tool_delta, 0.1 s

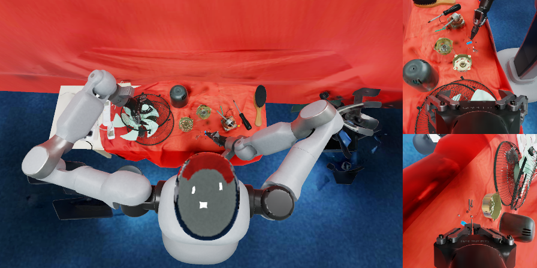R 33 1252 396, -59 66 47, -49 -75 44, 4. L -239 1078 435, 47 88 -6, -14 0 -99, 100. Camera 1287, 0 95 30, 100 0 0

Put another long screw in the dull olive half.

R486525501516504504496 L500500500500500500499
